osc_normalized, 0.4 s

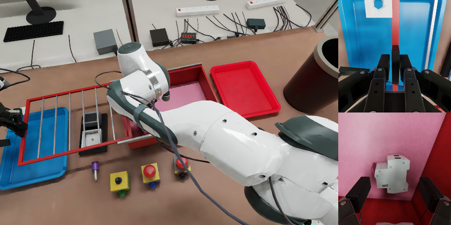R 515 4 69, -14 -4 -99, -96 -26 14, 82. L 554 495 149, 0 0 -100, 3 -100 0, 17. Camera 143 -7 790, 47 -10 -88, -22 -98 -1

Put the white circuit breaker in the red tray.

[0.001, 0.003, -0.001, 0.000, 0.000, 0.000, -1.00, 0.000, 0.000, 0.000, 0.000, 0.000, 0.000, 0.61]
